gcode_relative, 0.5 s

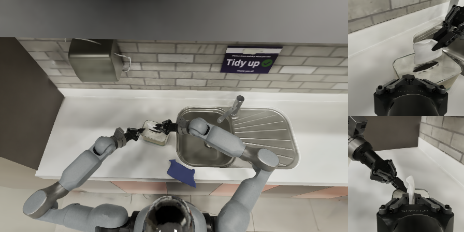R 513 121 154, 23 85 -48, 96 -27 -1, 11. L 520 188 100, 61 -54 -58, -67 -74 -1, 0. Camera 30 -13 1194, 47 1 -88, 2 -100 0

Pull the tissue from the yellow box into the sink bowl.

T1 G91 G1 X-12.2 Y-82.1 Z53.3 A-0.5 B-0.1 C-8.2 S0.0
